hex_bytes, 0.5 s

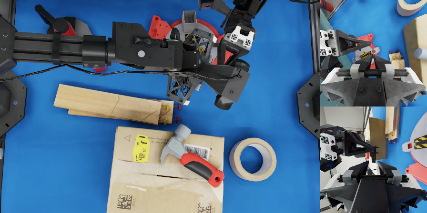R 149 626 229, -38 34 -86, 8 94 33, 30. L 94 621 225, 36 91 20, -38 34 -86, 3. Camera 784, 1 97 23, 100 -1 0

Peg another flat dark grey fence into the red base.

6887F65FC8008008008D652D7CA8146C4834716FFF
